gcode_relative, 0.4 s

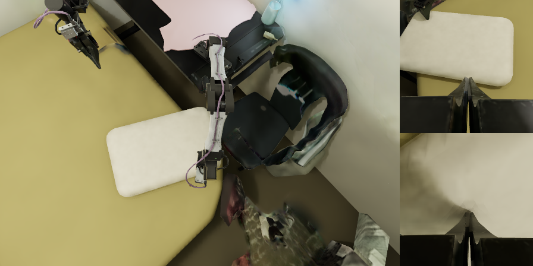R -375 -639 99, -17 9 -98, -51 84 16, 0. L -421 -98 436, -34 -90 -26, -93 36 -5, 0. Camera -538 -662 1111, 25 11 -96, 65 -76 8

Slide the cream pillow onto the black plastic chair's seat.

T1 G91 G1 X9.7 Y-25.0 Z-1.8 A-3.7 B-2.0 C-1.5 S0.0
T2 G91 G1 X2.0 Y10.9 Z26.2 A-1.5 B1.1 C1.1 S0.0
